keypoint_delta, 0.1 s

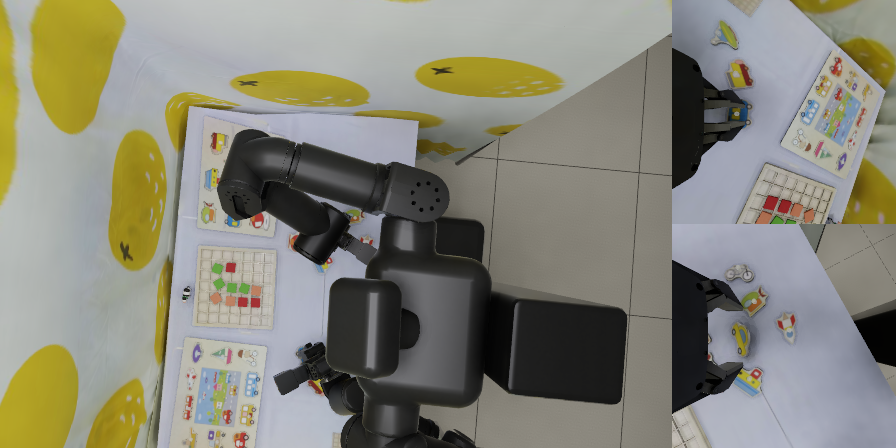R 4 1431 43, 7 100 0, -54 3 -84, 80. L -76 1418 -291, -34 93 -17, -41 2 91, 22. Camera 1473, 0 100 5, 100 0 0

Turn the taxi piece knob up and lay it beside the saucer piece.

R495500502505500501503500492 L500500500498500504502500496
